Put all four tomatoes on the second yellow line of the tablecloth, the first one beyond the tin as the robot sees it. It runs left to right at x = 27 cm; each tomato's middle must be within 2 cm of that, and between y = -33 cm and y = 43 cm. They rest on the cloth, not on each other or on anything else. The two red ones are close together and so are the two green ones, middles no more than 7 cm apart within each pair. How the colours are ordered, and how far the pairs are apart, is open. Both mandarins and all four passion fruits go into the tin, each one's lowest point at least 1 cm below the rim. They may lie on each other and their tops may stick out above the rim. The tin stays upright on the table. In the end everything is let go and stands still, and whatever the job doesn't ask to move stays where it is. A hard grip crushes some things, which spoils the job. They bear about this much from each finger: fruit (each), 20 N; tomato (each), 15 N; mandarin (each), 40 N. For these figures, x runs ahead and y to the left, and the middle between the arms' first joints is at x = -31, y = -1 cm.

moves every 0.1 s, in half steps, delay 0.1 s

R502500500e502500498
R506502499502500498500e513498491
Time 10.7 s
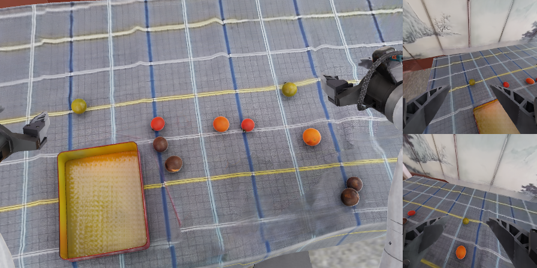C566 R568665358469557576592498539079e570660241 L418666336511559580599502486079e446660221

R511506495503498494500e526496483
R515510492503496490500e539492474
R517510490505496490500e550488467
R518514486505496490500e559482460
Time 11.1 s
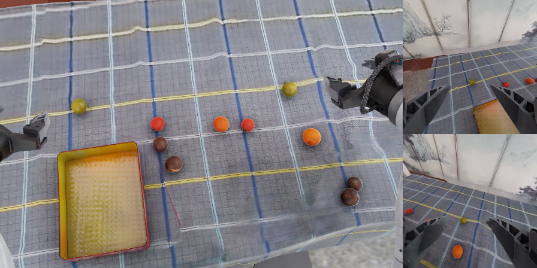C566 R570665358470556577591493540079e575658237 L418666336511559580599502486079e446660221

R516518482503496490500e565476457
R514518479503494490500e571468455
R511520477501494492500e575460456
R507526473499496494500e577452456
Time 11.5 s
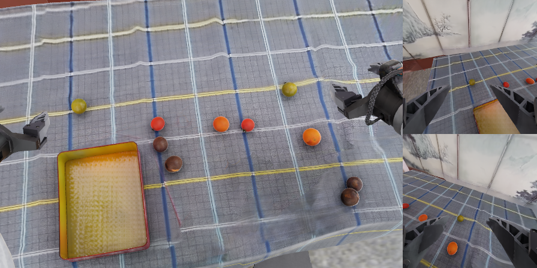C566 R573667355471554579590487542079e588653229 L418666336511559580599502486079e446660221

R503530470e577444460
R502536466494500499500e574438464
R502542462490502503500e569434471
R503546458488504503500e565432479
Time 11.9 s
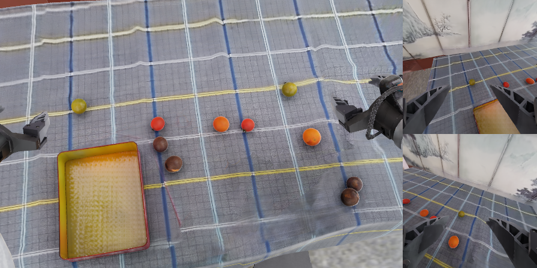C566 R574672350471555578590488542079e603642223 L418666336511559580599502486079e446660221

R505550456486506502500e558432486
R505554454482506502500e551434495
R509554455482508502500e544438501
R509550457482508502500e538444504
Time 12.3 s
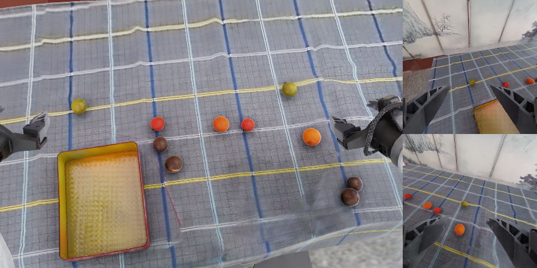C566 R576681343474562574593495537079e614629220 L418666336511559580599502486079e446660221

R509548457482508500500e529452507
R510540465486508498500e523462509
R505530470488506499500e515472508
R502520480492504499500e510484505
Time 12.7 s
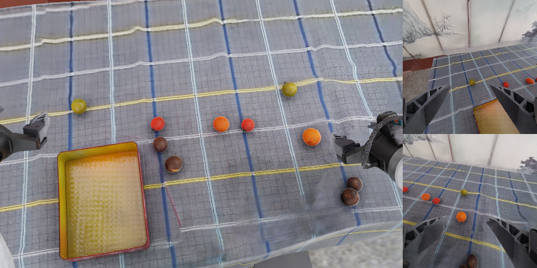C566 R578689336478569569595499531079e620621222 L418666336511559580599502486079e446660221

R499508492e504492502
R498502498
hold
hold
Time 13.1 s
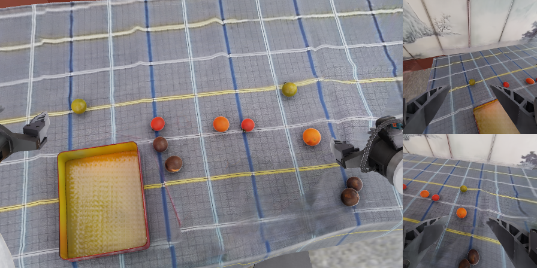C566 R578691334479571567595500530079e621619222 L418666336511559580599502486079e446660221

hold
R503500488496502500477
R508502479494506499477
R521508454480528496487
R532516431464546494500
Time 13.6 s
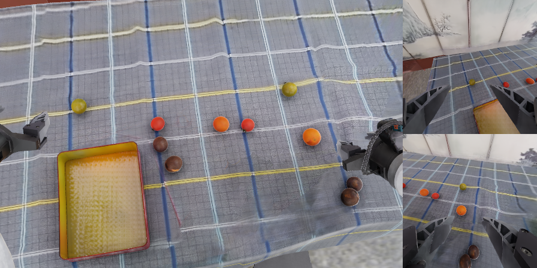C566 R580692330484575565597500524058e619620220 L418666336511559580599502486079e446660221

R523526432462550498500
R522536444464552502500
R510564459477532504500e489522511
R507582477494512503500e522480516
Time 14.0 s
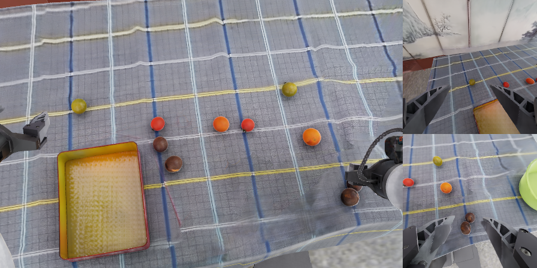C566 R586699317504589545600500490057e611632215 L418666336511559580599502486079e446660221

R513576473494500497500
R506554483
R502524496
R502508500
